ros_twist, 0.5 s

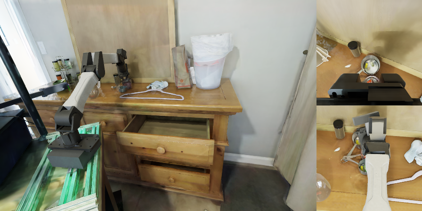R 664 19 69, 75 28 -60, 35 -94 0, 16. Camera -425 -466 385, 88 20 -44, 17 -98 -10

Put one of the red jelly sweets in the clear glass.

twist: {linear: {x: 0.000, y: 0.000, z: 0.001}, angular: {x: 0.00, y: 0.00, z: 0.00}}
gripper: {position: 0.015}
